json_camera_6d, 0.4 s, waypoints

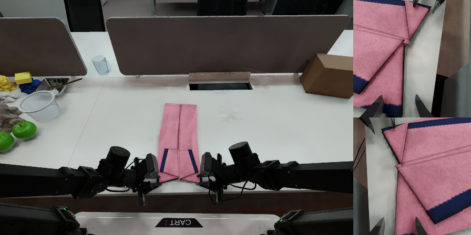R 85 226 599, -78 34 52, 19 -67 72, 29. L -68 229 598, 77 29 57, 27 65 -71, 29. Camera 621, 0 -66 -75
{"right": {"position": [0.085, 0.226, 0.599], "rotation": [-0.598, -0.658, -0.458, 0.186, -0.670, 0.719], "gripper": 0.029}, "left": {"position": [-0.068, 0.229, 0.598], "rotation": [0.575, -0.702, -0.420, 0.274, 0.649, -0.710], "gripper": 0.029}}

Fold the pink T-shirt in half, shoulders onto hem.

{"right": {"position": [0.084, 0.227, 0.603], "rotation": [-0.598, -0.652, -0.467, 0.183, -0.678, 0.712], "gripper": 0.000}, "left": {"position": [-0.067, 0.229, 0.603], "rotation": [0.571, -0.700, -0.429, 0.281, 0.658, -0.699], "gripper": 0.000}}
